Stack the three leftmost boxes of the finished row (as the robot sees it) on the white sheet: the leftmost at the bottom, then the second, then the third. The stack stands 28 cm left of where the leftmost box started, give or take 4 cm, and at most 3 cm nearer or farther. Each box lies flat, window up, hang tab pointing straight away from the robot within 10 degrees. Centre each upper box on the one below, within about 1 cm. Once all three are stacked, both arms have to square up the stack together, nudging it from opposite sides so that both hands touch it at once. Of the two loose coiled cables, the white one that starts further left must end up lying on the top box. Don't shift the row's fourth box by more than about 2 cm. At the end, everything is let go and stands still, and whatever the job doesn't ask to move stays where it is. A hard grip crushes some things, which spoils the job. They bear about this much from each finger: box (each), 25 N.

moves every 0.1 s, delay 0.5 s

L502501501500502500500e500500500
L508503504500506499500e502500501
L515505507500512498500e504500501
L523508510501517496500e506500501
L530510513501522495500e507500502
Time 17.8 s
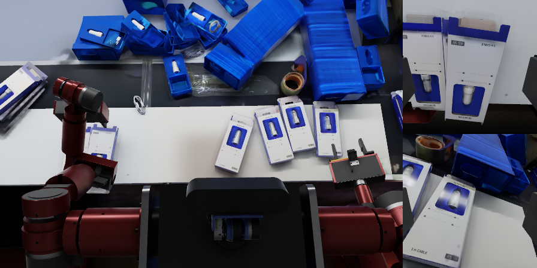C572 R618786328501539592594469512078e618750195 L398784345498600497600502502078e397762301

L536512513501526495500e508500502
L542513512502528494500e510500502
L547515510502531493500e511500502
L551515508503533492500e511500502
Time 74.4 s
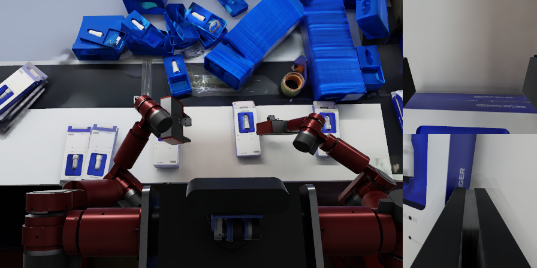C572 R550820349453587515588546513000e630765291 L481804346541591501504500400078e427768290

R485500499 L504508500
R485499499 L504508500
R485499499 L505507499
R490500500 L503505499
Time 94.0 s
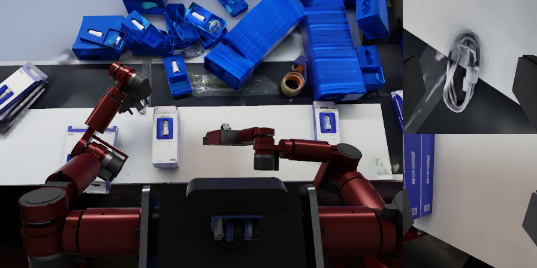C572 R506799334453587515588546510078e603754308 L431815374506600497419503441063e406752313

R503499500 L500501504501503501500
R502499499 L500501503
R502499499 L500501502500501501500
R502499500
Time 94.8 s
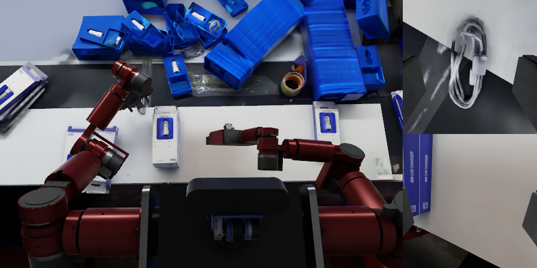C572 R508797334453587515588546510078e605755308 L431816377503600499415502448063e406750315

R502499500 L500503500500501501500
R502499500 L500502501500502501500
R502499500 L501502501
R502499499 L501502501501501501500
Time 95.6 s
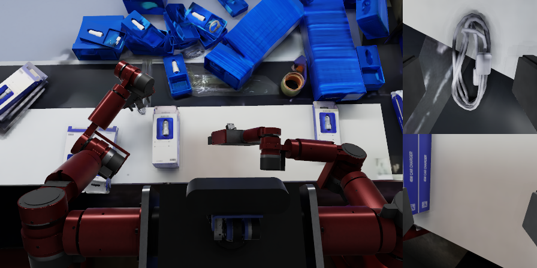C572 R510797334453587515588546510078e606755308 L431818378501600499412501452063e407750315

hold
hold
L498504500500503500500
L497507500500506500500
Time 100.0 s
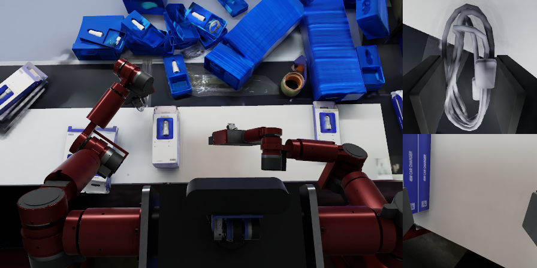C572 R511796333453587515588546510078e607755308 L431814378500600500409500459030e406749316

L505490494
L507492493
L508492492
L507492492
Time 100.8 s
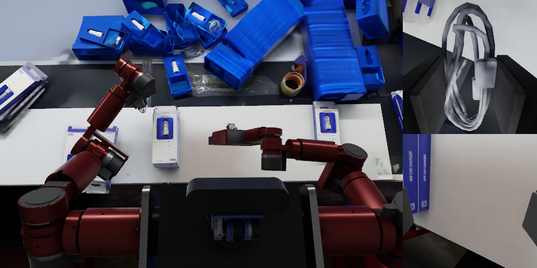C572 R511796333453587515588546510078e607755308 L435804373500600500409500458030e407751314

L509495490
L509496490
L509496489
L509495490
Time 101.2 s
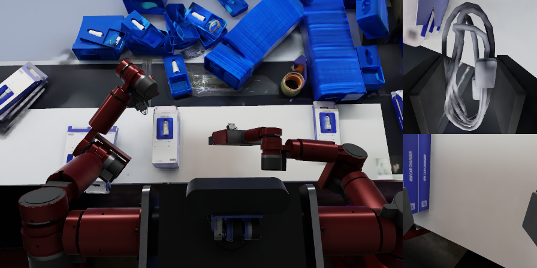C572 R511796333453587515588546510078e607755308 L437801370500600500409500458030e408752313

L508495490
L507497492
L507498492
L508498490
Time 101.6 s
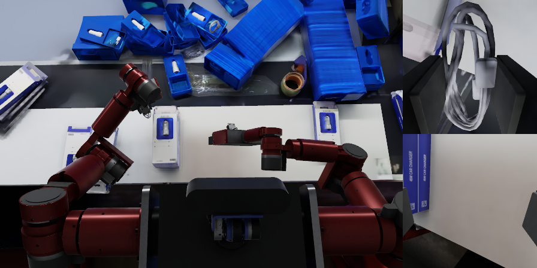C572 R511796333453587515588546510078e607755308 L441799365500600500409500458030e410754312

L509499489
L509499489
L510499489
L510499489
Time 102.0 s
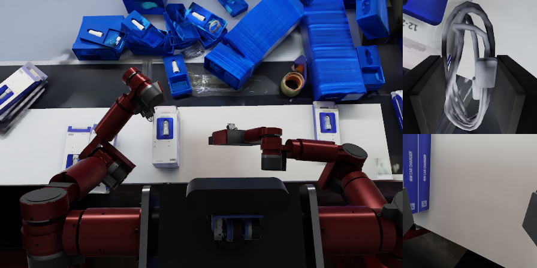C572 R511796333453587515588546510078e607755308 L444797361500600500409500458030e412755310

L508499491
L508500491
L508500489
L509501488
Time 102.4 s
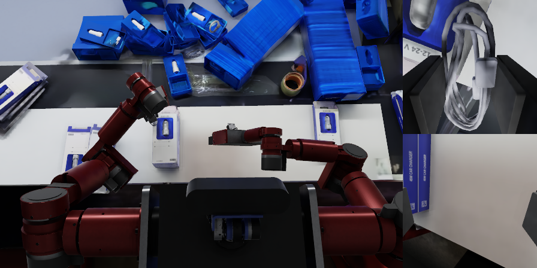C572 R511796333453587515588546510078e607755308 L447796357500600500409500458030e414757308

L509501489
L509501489
L510501489
L509501489
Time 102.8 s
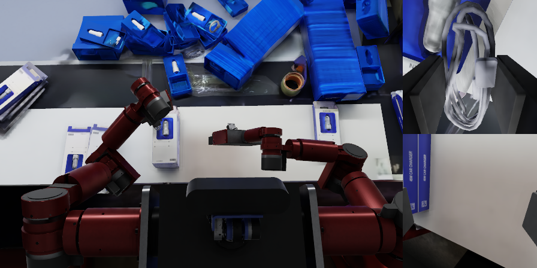C572 R511796333453587515588546510078e607755308 L451796353500600500409500458030e417759306

L506500492
L506501492
L508502490
L509502489
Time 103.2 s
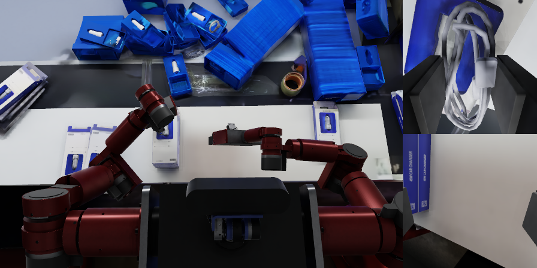C572 R511796333453587515588546510078e607755308 L455796348500600500409500458030e419761304

L509502489
L506505494
L502508498
L500507499
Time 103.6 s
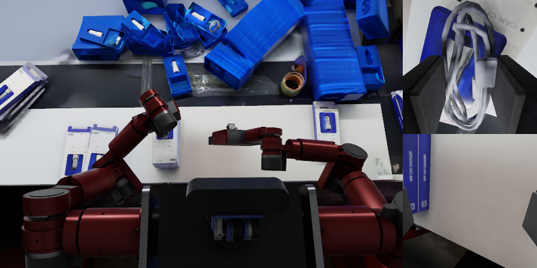C572 R511796333453587515588546510078e607755308 L458797344500600500409500458030e421762302

L499505500
L499504500
L500503499
L500502499500500500520
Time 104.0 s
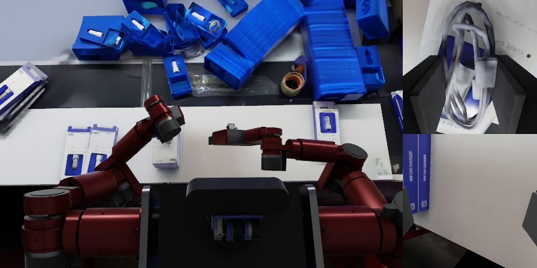C572 R511796333453587515588546510078e607755308 L461798341501600500409500459030e422764300

L500501500500500500520
L500500500500500500506
hold
hold
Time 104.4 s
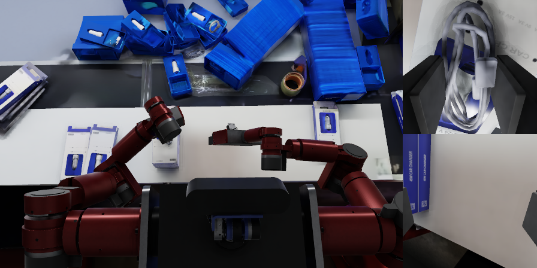C572 R511796333453587515588546510078e607755308 L461800341500600500409500458030e422764299

hold
L500494500
L500488500
L501486501
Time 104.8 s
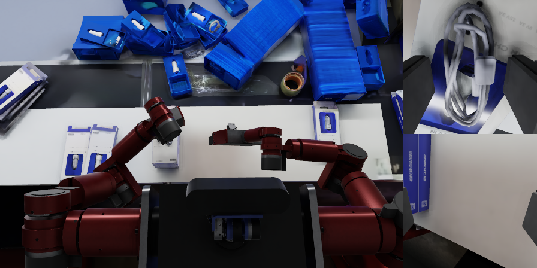C572 R511796333453587515588546510078e607755308 L461801341500600500409500458050e422764299

L501488501
L497489499
L493489498
L492490498
L492490498
L492490498
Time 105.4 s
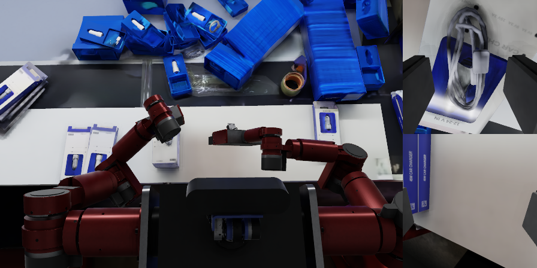C572 R511796333453587515588546510078e607755308 L460796341500600500409500459050e423763300

L491490498
L491489498
L492489498
L496494499
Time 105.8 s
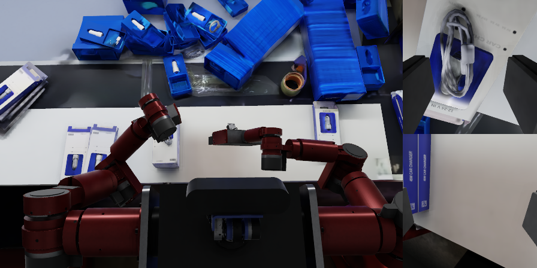C572 R511796333453587515588546510078e607755308 L458792340500600500409500459050e423763301

hold
hold
hold
hold
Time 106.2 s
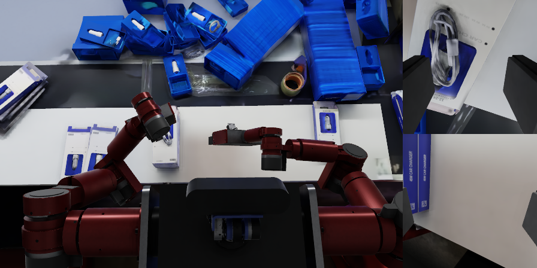C572 R511796333453587515588546510078e607755308 L454787338500600500409500458050e422762302

hold
hold
hold
hold
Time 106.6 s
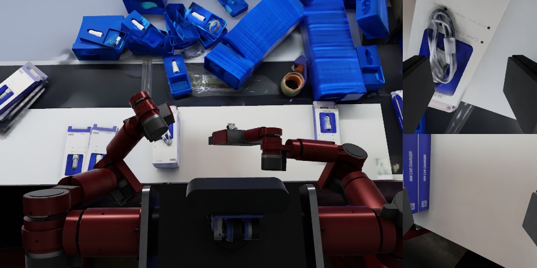C572 R511796333453587515588546510078e607755308 L453786338500600500409500458050e422762302

hold
hold
hold
hold
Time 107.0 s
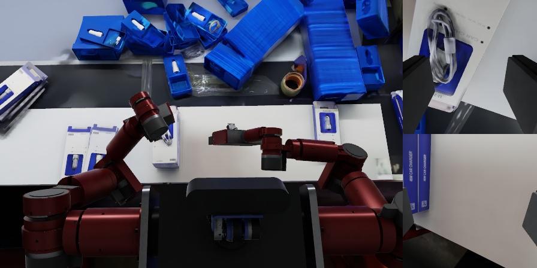C572 R511796333453587515588546510078e607755308 L453786338500600500409500458050e422762302

hold
hold
hold
hold
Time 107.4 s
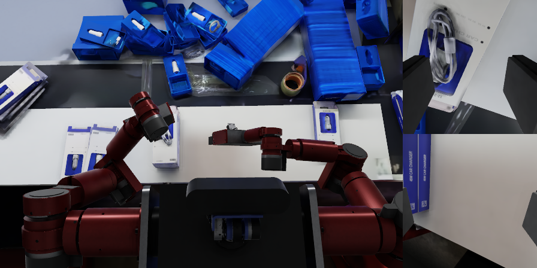C572 R511796333453587515588546510078e607755308 L453786338500600500409500458050e422762302

done
